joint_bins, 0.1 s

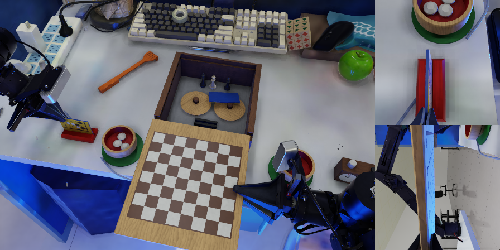R joints 9 116 31 87 -76 90, 294 -85 119, 9 100 1, 0 1 -100, 6. L joints 11 137 119 -81 35 109, 443 296 61, -3 -60 -80, -100 6 0, 2. Camera 75 -28 605, 57 8 -82, 13 -99 0

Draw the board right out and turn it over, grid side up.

128 128 128 128 128 128 0 128 128 127 128 129 128 0
